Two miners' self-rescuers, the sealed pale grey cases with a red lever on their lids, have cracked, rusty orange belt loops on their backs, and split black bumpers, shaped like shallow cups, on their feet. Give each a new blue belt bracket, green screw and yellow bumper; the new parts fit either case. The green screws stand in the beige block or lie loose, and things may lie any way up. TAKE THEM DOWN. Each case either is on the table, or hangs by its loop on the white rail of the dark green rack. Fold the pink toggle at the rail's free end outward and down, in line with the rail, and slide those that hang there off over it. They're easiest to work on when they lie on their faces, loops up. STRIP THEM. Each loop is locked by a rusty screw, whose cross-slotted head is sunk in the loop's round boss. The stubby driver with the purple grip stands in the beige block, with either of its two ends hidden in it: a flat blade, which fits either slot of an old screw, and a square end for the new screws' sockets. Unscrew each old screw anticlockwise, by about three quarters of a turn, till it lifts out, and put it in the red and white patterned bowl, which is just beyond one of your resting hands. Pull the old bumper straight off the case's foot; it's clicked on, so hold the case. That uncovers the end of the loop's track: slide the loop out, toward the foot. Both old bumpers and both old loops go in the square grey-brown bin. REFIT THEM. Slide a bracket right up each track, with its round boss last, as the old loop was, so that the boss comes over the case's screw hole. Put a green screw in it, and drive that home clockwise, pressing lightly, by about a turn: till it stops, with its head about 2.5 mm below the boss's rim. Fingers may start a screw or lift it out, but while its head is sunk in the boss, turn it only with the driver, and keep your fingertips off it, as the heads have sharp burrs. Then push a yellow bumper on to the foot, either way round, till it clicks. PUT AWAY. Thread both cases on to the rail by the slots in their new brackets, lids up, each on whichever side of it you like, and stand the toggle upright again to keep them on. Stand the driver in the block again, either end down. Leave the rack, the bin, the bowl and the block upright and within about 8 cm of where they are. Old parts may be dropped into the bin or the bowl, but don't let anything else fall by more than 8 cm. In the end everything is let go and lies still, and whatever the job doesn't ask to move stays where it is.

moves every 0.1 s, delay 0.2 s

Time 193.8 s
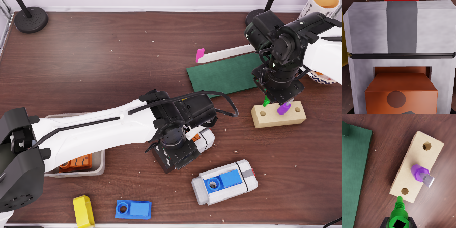C565 R562648335520597512553500415021 L504670306518598507555496417074

R500503499 L520499510508499494490
R501503499 L520503509507500495490
R500502499 L518503506507500496490
L517503504506500496490
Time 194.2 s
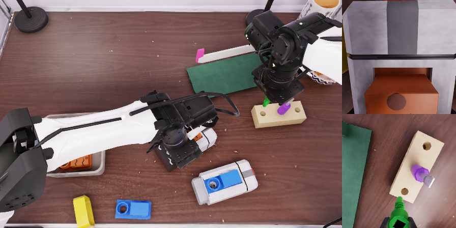C565 R562649335520597512553499415021 L506671307520598509555497417074

L515502504505500496490
L514501503504500496490
L513501503504500497490
L512501502504500497490
